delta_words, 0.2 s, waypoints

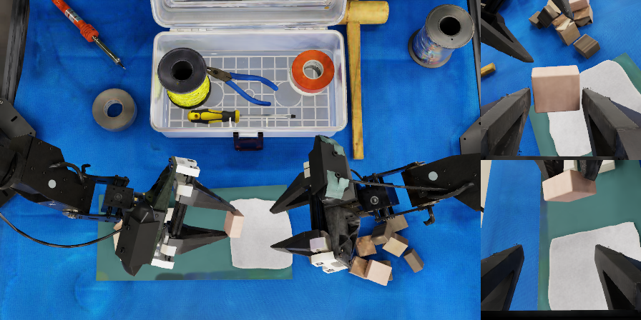R 51 667 38, -81 54 -21, 1 37 93, 52. L -27 671 47, 93 33 -15, -28 41 -87, 33. Camera 785, -1 98 20, 100 1 0

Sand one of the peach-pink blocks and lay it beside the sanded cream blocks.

R right 10 down 65 tipaway 19 ccw 14 tipright 16 open 2 L right 15 down 50 away 10 tipnear 14 ccw 5 tipleft 17 close 33
